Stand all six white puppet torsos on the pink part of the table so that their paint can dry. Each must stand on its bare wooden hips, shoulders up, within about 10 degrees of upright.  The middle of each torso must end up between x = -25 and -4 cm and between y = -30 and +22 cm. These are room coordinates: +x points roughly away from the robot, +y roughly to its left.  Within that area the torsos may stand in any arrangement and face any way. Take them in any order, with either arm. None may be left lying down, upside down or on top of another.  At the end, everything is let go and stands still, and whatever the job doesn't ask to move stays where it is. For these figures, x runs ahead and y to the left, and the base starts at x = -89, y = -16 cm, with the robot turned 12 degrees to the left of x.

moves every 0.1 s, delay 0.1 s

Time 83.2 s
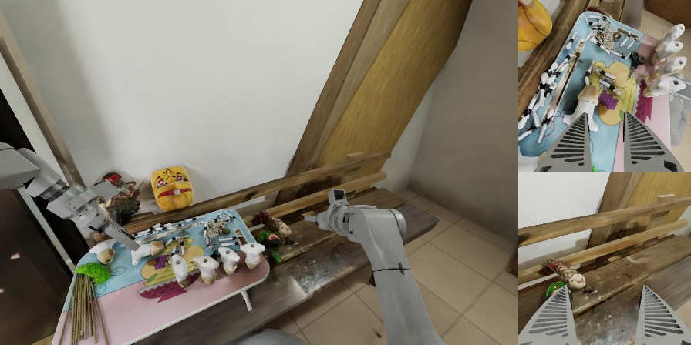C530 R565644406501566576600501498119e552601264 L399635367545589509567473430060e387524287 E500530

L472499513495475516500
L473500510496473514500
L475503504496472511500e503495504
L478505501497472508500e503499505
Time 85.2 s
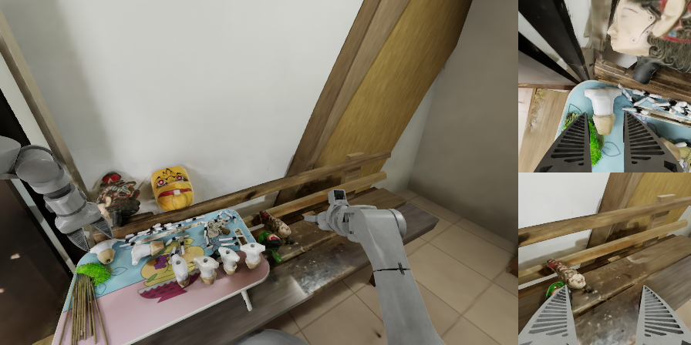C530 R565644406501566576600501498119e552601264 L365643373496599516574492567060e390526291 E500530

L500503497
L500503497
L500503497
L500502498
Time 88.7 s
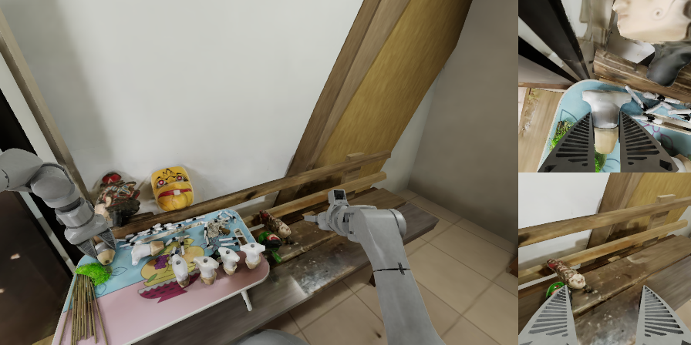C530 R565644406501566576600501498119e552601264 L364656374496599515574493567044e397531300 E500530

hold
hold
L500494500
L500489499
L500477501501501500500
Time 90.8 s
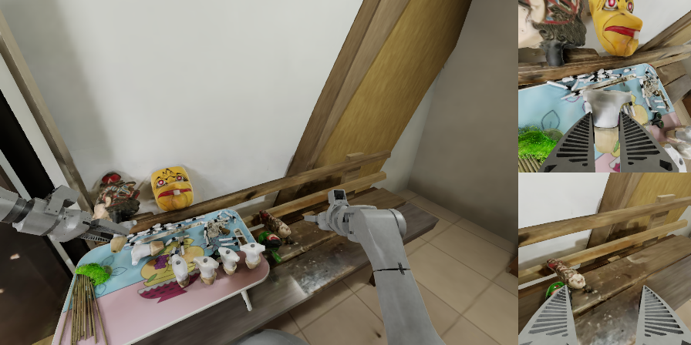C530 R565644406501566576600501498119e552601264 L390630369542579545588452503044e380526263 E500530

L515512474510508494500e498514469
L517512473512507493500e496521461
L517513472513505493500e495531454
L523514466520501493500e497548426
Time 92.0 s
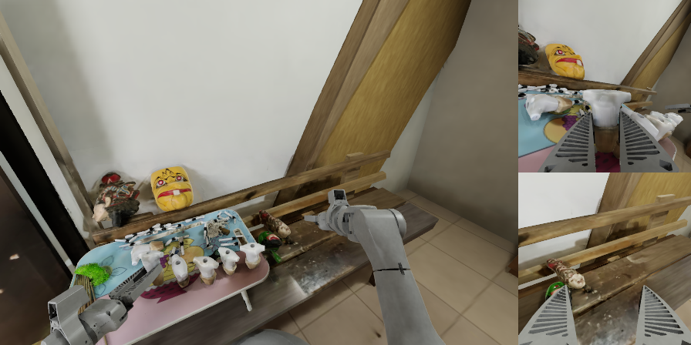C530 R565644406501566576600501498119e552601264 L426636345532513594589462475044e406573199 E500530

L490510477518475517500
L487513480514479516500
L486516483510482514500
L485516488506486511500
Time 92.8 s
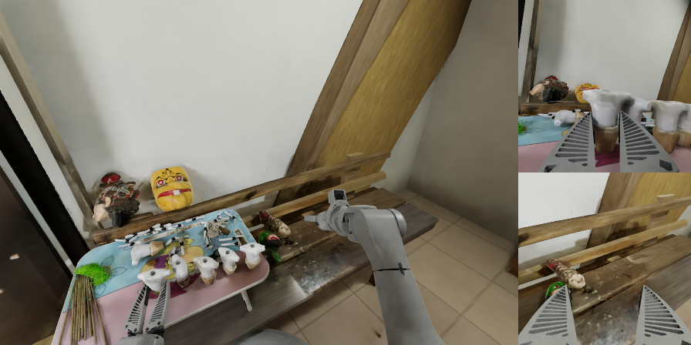C530 R565644406501566576600501498119e552601264 L430641337495484599599491504044e440595205 E500530

L485508493498498504500
L485508492498498503500
L485507492497498503500
L484507492497498503500
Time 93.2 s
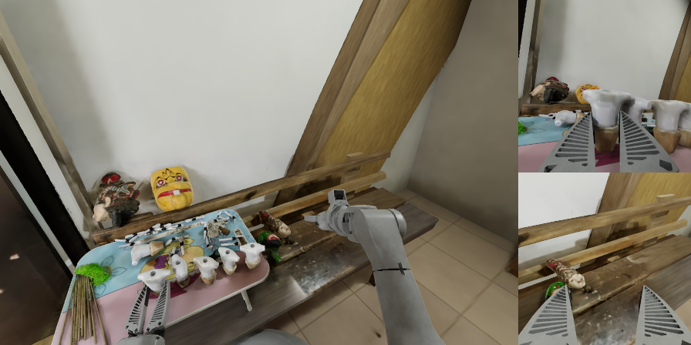C530 R565644406501566576600501498119e552601264 L429642337494483598600492505044e440596206 E500530

L491506494498499502500
L494505496
L497502498
hold
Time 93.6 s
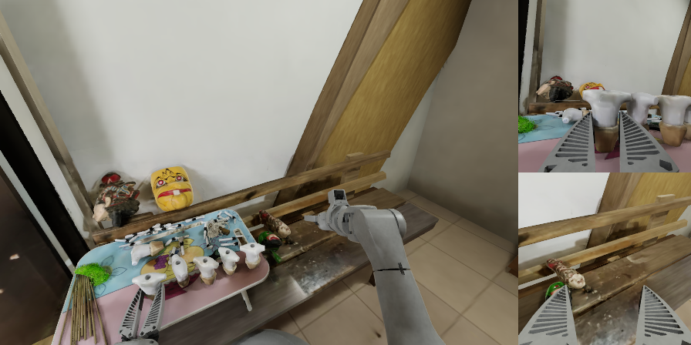C530 R565644406501566576600501498119e552601264 L426643336493485599600493506044e440596205 E500530

hold
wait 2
L500502500
L500504500
L499504501
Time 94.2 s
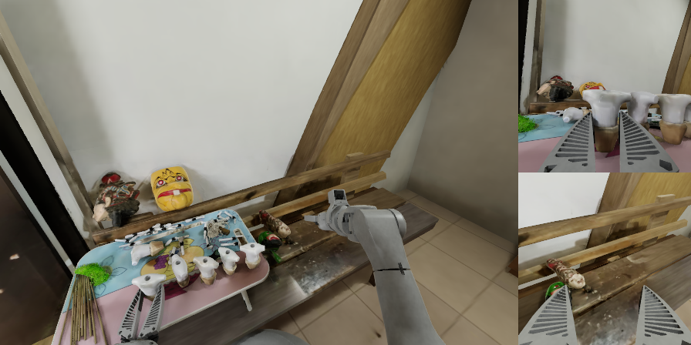C530 R565644406501566576600501498119e552601264 L426644335493486599600494506044e440596205 E500530

L498504501
L498503501
L498502501
L498503501
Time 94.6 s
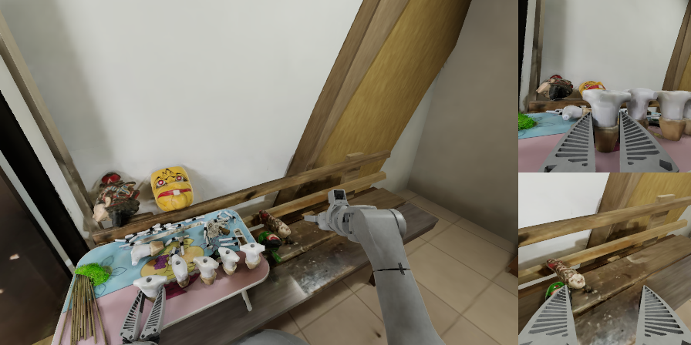C530 R565644406501566576600501498119e552601264 L426646335494485599600494506044e440597207 E500530

L500500500
hold
hold
hold
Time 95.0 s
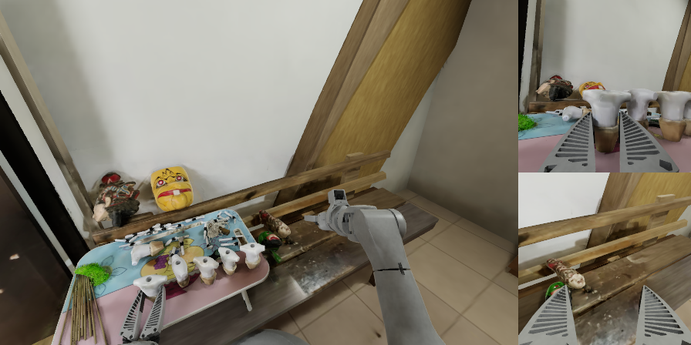C530 R565644406501566576600501498119e552601264 L426645335493485599600494506044e440597208 E500530

L499501500500500500523
L500501500500500500523
L500500500500500500513
hold
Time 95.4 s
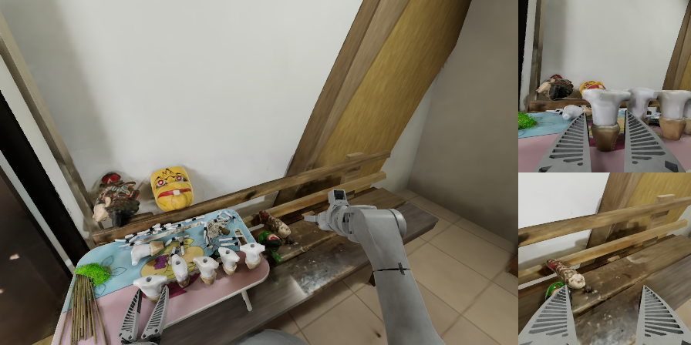C530 R565644406501566576600501498119e552601264 L426646335493485599600494506065e440597208 E500530

hold
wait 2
L500500494
L501499488
L502499476
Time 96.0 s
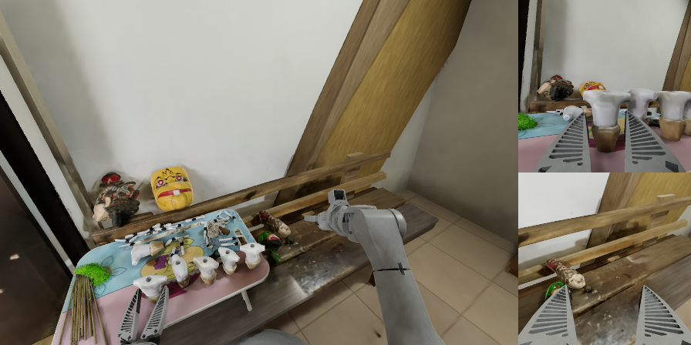C530 R565644406501566576600501498119e552601264 L426645334493485599600494506065e440596207 E500530

L503498467
L504482471501503507500
L506467478501505514500
L501452498499507520495e502473461
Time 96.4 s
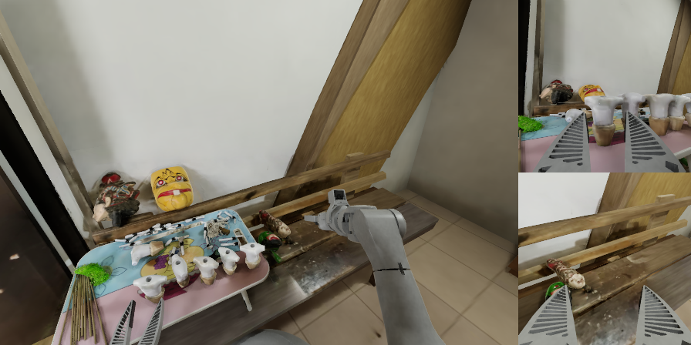C530 R565644406501566576600501498119e552601264 L428638323499483599600504502065e439591197 E500530

L498447514496508524495
L491455525491508526500
L487467530486509526500
L485479532482509523500
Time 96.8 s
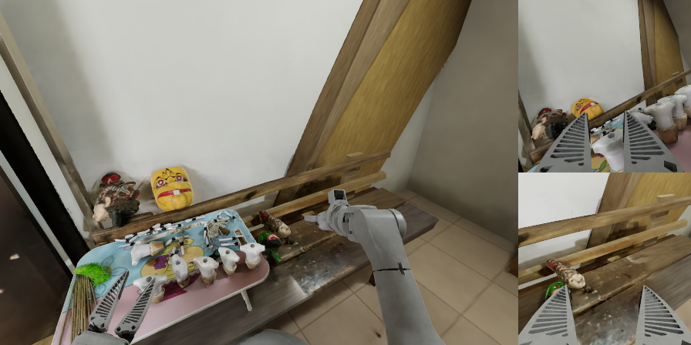C530 R565644406501566576600501498119e552601264 L425621331513494599593535490060e437581186 E500530

L486489532480509521500
L485498530478510519500
L484503530477510517500
L482509533475511515500
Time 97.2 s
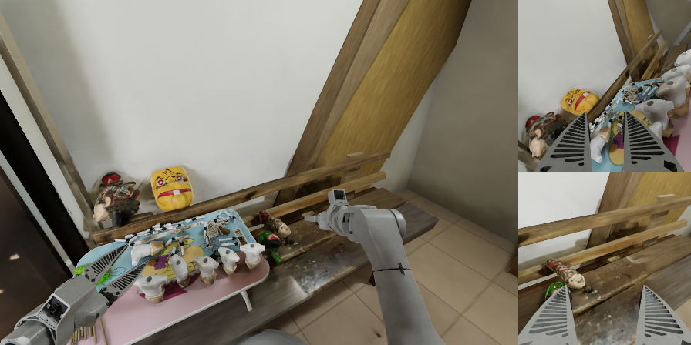C530 R565644406501566576600501498119e552601264 L418618344523528593577553465060e420572186 E500530

L480512536474512514500
L476517540474513513500
L471522542474513512500
L468526542475512510500
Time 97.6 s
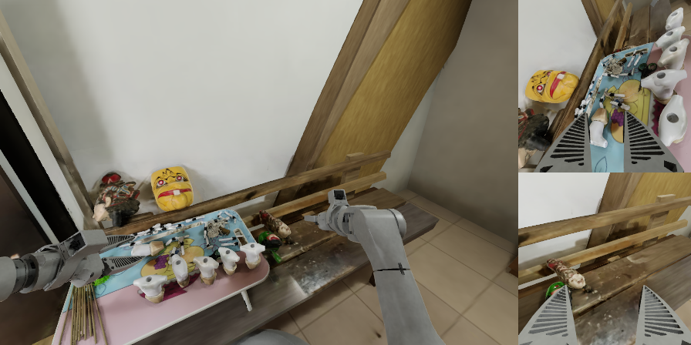C530 R565644406501566576600501498119e552601264 L409630358530569566556543429060e392564216 E500530

L465527543477511509500
L468517536485508507500
L471500532493505506500e494467560
L486498521495504503500e499478540
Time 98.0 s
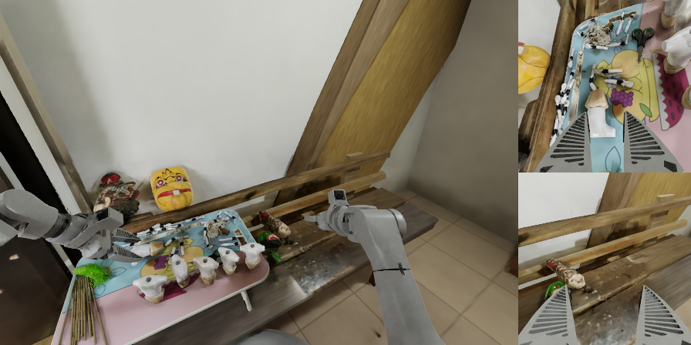C529 R564643409501566576600501498119e552599267 L401642371531586541544526414060e381550251 E500530

L488494517497503503500
L495494513498502501500
L496495509
L498496506
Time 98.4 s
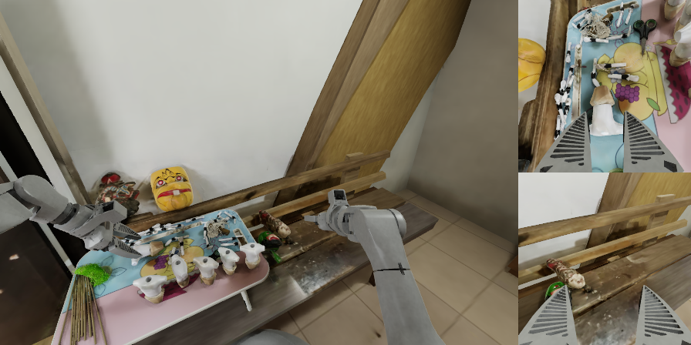C530 R565644406501566576600501498119e552601264 L398644371530589535540522411060e381547258 E500530

hold
hold
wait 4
L501503501499499502500
L502506502498498502500
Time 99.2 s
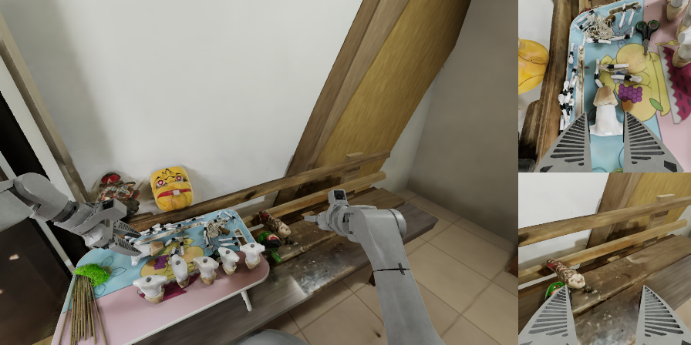C530 R565644406501566576600501498119e552601264 L398644372529589535540522411060e381548259 E500530

L504505504
L503505506
L502507505e501498507
L502507506e501497507
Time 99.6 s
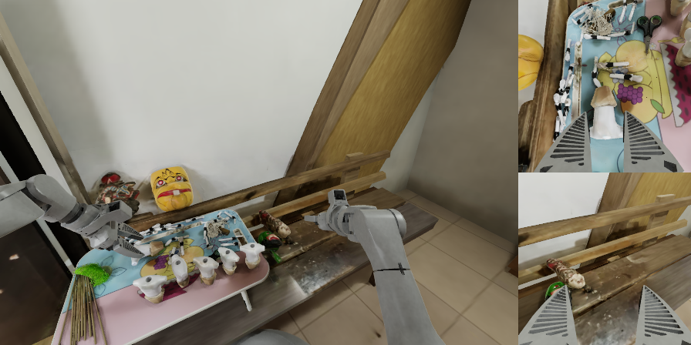C530 R565644406501566576600501498119e552601264 L400647373528590533540520411060e382549261 E500530

L501505506
L502505506
L503507505
L502507506
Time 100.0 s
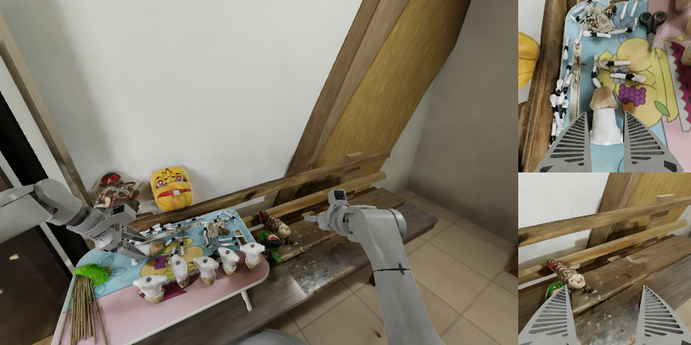C530 R565644406501566576600501498119e552601264 L400651374528590533541521411060e383549263 E500530

L502506505
L502504505
L501504504e500497505
L501503503e500495505
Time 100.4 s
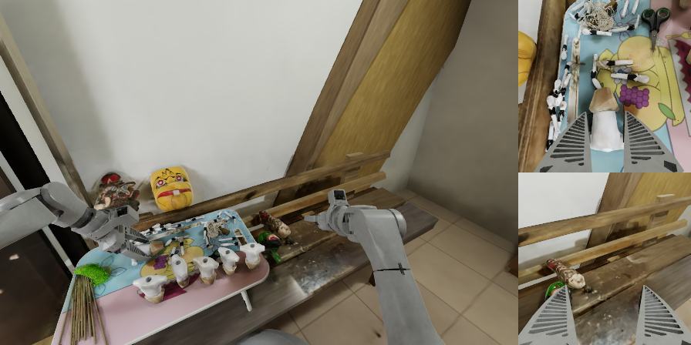C530 R565644406501566576600501498119e552601264 L402654375528590533541520411060e383551264 E500530

L498498504500500501495
L499498503500500500495
L499498502501500500493
L500500501500500500493
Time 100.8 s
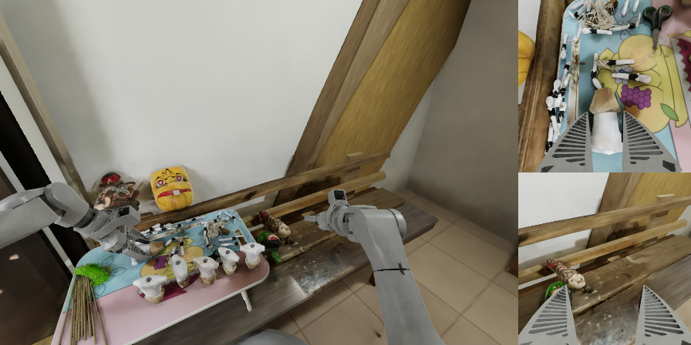C530 R565644406501566576600501498119e552601264 L401654376528590534540521411053e383550266 E500530

L501500500500500500493
L500499501500500500493
L500499500500500500493
L500500500500500500493
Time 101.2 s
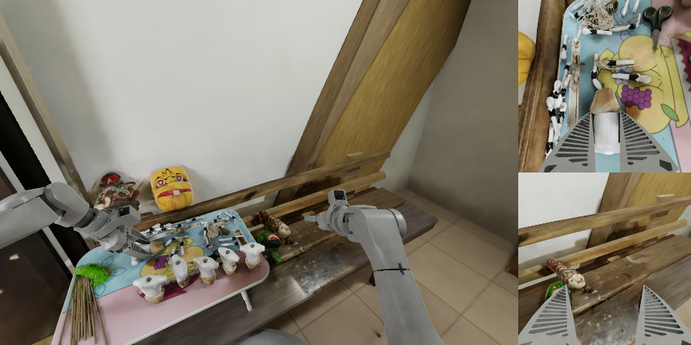C530 R565644406501566576600501498119e552601264 L402654376528590533540521411042e383550266 E500530

L500500500500500500493
L500500500500500500495
L499495499500500500495
L499490499500500500507
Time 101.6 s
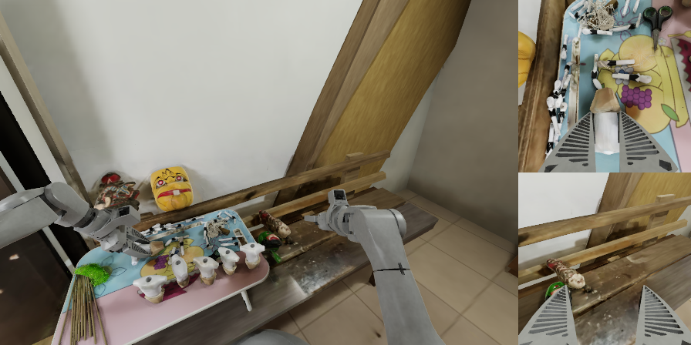C530 R565644406501566576600501498119e552601264 L401654376528590534540521411042e383549266 E500530

L499479498
L499471496
L495472490504503505500
L493477483506506510500
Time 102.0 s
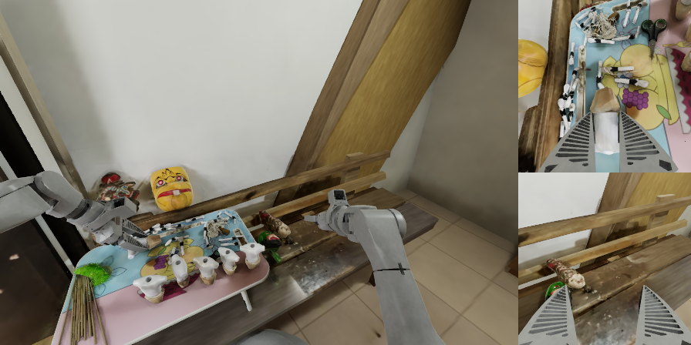C530 R565644406501566576600501498119e552601264 L401643377527589536540524411042e382545263 E500530

L494492473504507510500
L495502471502506508500e497496470
L496510466501506508500e497516465
L500511466502505507500
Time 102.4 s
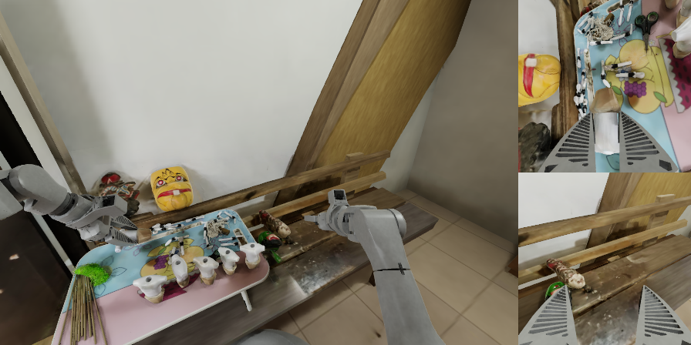C529 R564643409501566576600501498119e552599267 L396632375517588544527539412042e379536252 E500530

L498510457505508512500
L496506450508511517500
L499511445508513519500
L500511447509514520500
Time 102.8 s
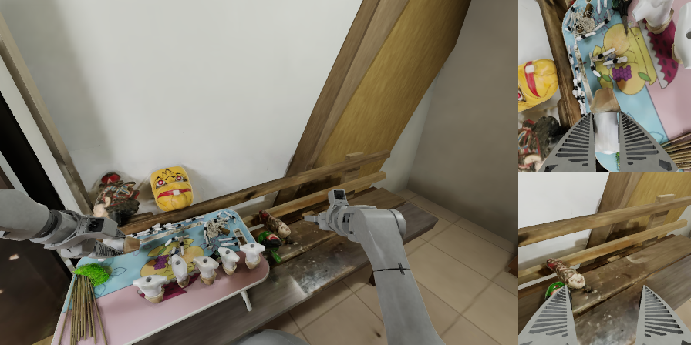C529 R564643409501566575600501498119e552599267 L392630363504584553507553416042e379541233 E500530

L502508452509514521500
L503508455509514521500
L504506460509515522500
L503506462508514522500
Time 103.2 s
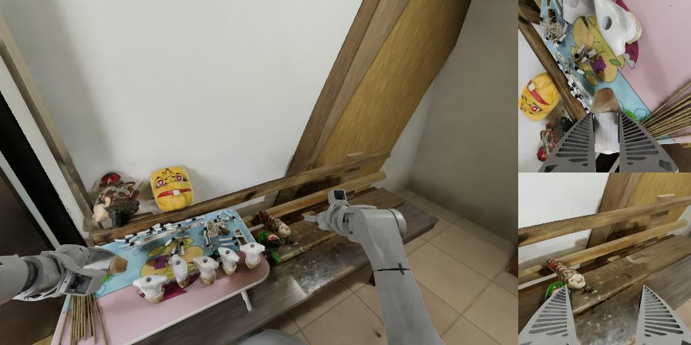C529 R564643409501566575600501498119e552599267 L391629346489571569465563430042e385540208 E500530

L506507465507514522500
L506507469507514522500
L506505473506514522500
L506504475506514522500
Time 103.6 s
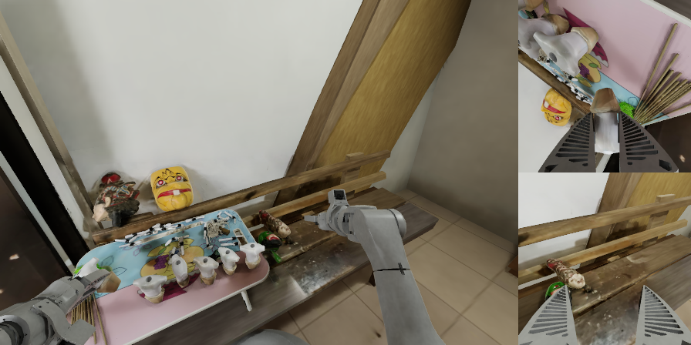C529 R564643409501566575600501498119e552599267 L394630336484559579436554446042e390536197 E500530

L508506478506515522500e512501484
L508507480505516523500e511504487
L511507485504517523500
L516509488504518522500
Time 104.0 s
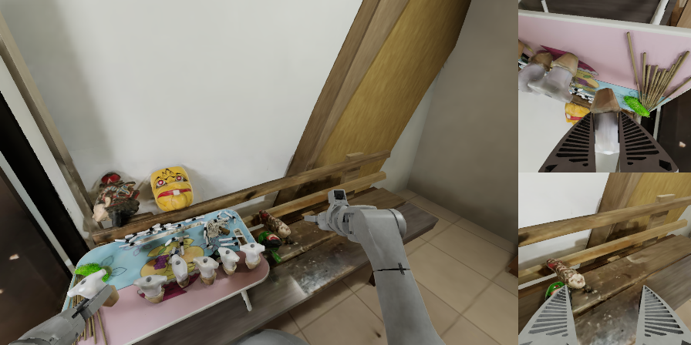C529 R564643409501566575600501498119e552599267 L400632329487547588410532469042e394536192 E500530

L519511494503516518500
L520512499502514515500
L518512504502512512500
L513514506501510509500
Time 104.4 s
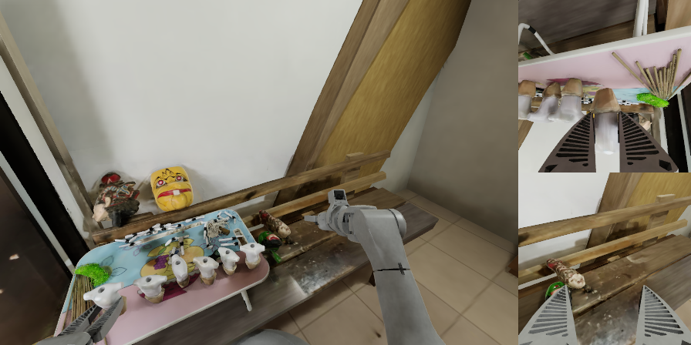C529 R564643409501566575600501498119e552599267 L409638326497541591400506494042e393540194 E500530

L507511506501507506500
L503508504501504504500
L501503502
hold
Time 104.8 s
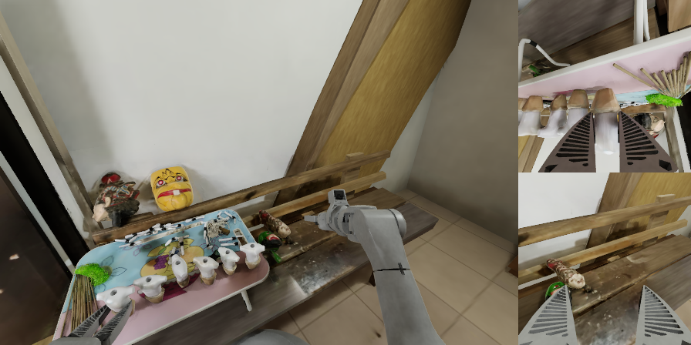C529 R564643409501566575600501498119e552599267 L411641327501540592400500500042e392543197 E500530

hold
hold
L500501501
L500504501
L500505500
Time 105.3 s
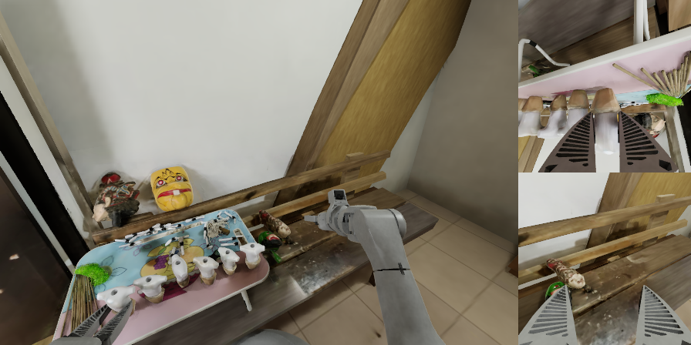C529 R564643409501566575600501498119e552599267 L411642327501540592400500501042e392543197 E500530

L500504500
L500504500
L500504500
L500503500
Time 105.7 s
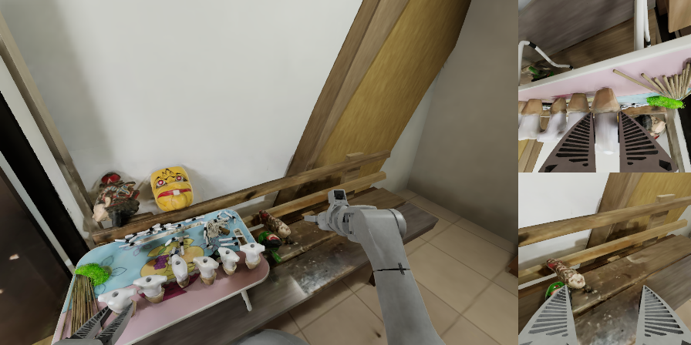C529 R564643409501566575600501498119e552599267 L411644327501540592400500501042e393545197 E500530

L500503500
L500503500
L500503500
L500504500
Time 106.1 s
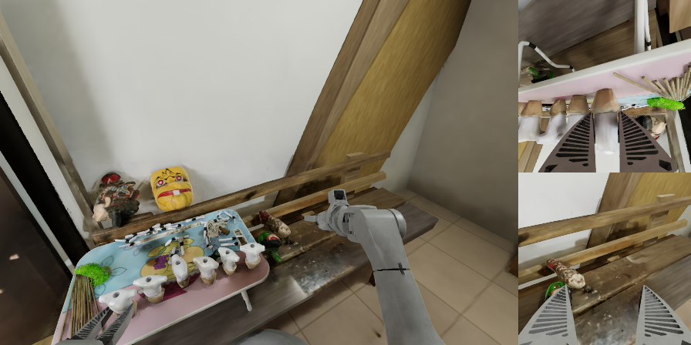C529 R564643409501566575600501498119e552599267 L411644328501540592400500501042e393546197 E500530

L500500500
L500500500
hold
hold
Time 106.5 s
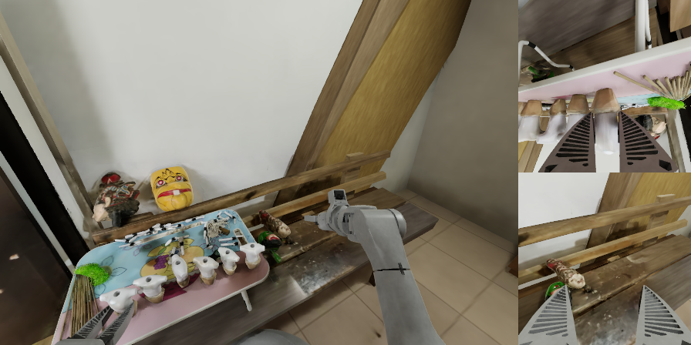C529 R564643409501566575600501498119e552599267 L411644328501539592400500501042e393546198 E500530

L500501499500500500525
L500501499500500500525
L500500499500500500515
hold
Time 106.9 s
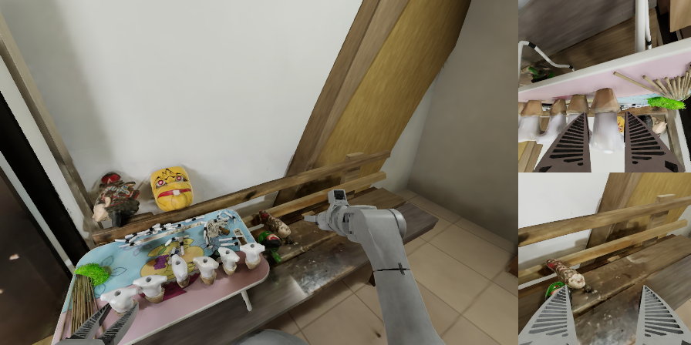C529 R564643409501566575600501498119e552599267 L411644328501539592400500501064e393546197 E500530

L500499496
L500498494
L500494489
L500490485
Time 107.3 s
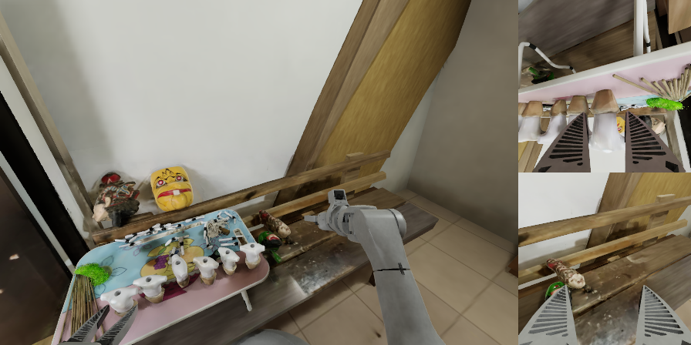C529 R564643409501566575600501498119e552599267 L411644326501540592400500501066e393545196 E500530

L501488478
L501486473
L501486471
L501487472
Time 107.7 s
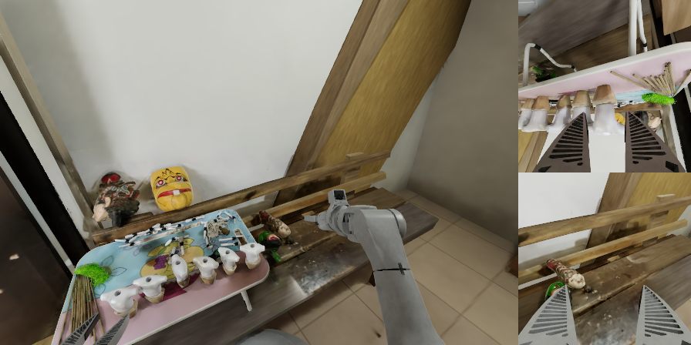C529 R564643409501566575600501498119e552599267 L411638316501539592400500501066e395537192 E500530

L501490478
L500492483
L500493489e511494487
L501495493e512497487
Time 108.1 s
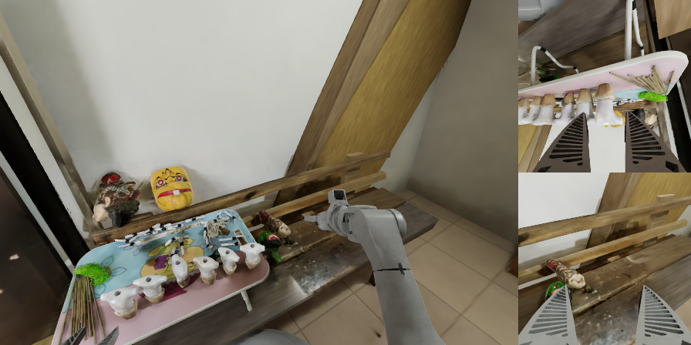C529 R564643409501566575600501498119e552599267 L411635310501539592400500501066e397532188 E500530

L499499497
hold
hold
hold
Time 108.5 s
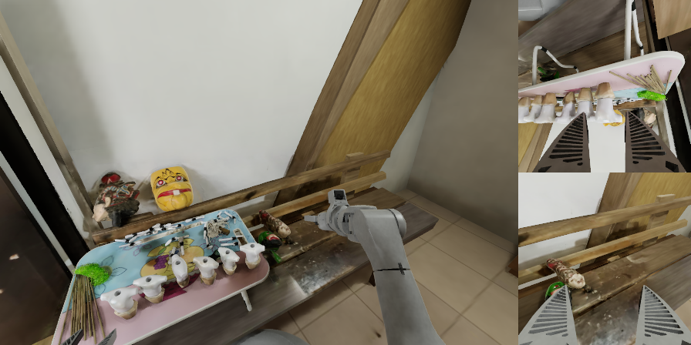C529 R564643409501566575600501498119e552599267 L411634308501539592400500501066e399531185 E500530

hold
hold
hold
hold
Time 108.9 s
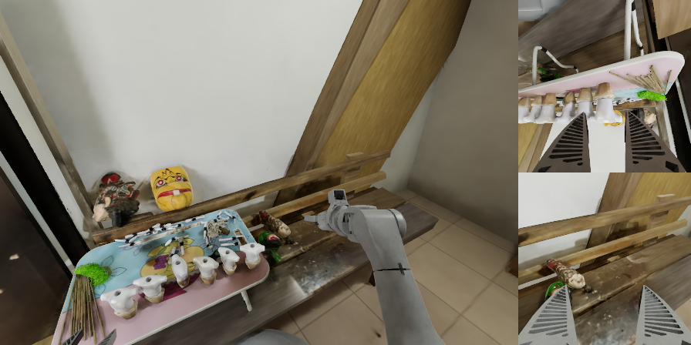C529 R564643409501566575600501498119e552599267 L411635308501540592400500501066e399531185 E500530

hold
hold
hold
hold
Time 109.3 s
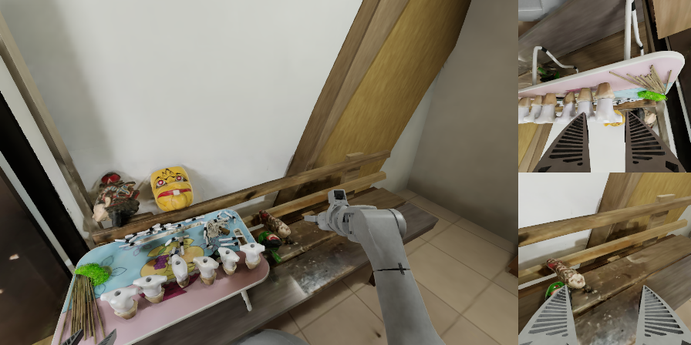C529 R564643409501566575600501498119e552599267 L411635308501539592400500501066e399531185 E500530

hold
hold
hold
hold
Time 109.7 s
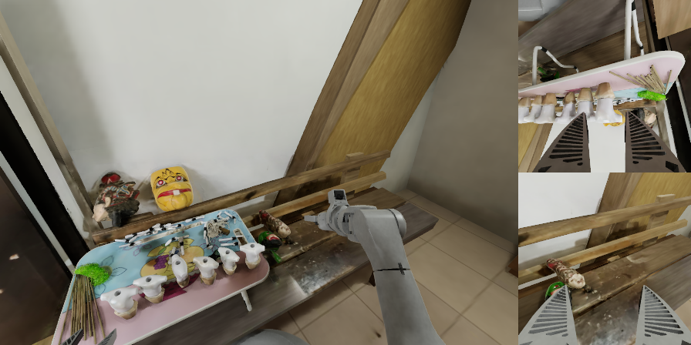C529 R564643409501566575600501498119e552599267 L411634308501539592400500501066e399531185 E500530

done
